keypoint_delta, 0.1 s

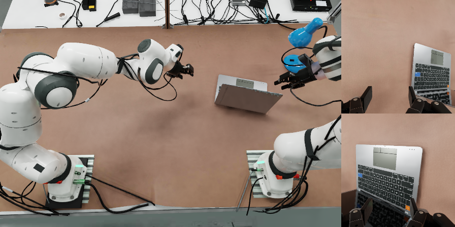R 586 965 572, -55 83 7, 82 56 -12, 64. L 86 948 624, 56 81 14, 83 -55 -10, 64. Camera 1112, 0 92 39, 100 0 0

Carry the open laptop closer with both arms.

R507522490499495508488495507 L539520502509487504506498505
